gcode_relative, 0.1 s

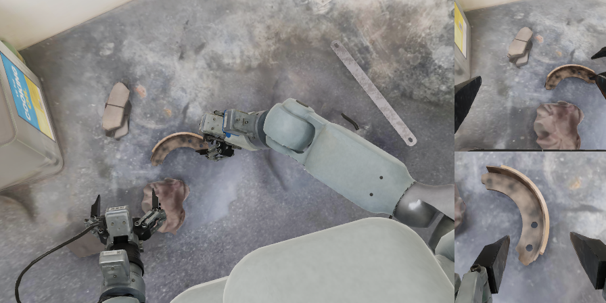R 387 42 48, 25 54 -80, 91 -41 0, 61. L 289 209 223, 79 -13 -60, -15 -99 2, 101. Camera 102 62 1456, 17 -5 -98, -27 -96 0

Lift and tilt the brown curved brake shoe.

T1 G91 G1 X1.9 Y3.5 Z-4.1 A0.6 B-0.6 C0.0 S60.3
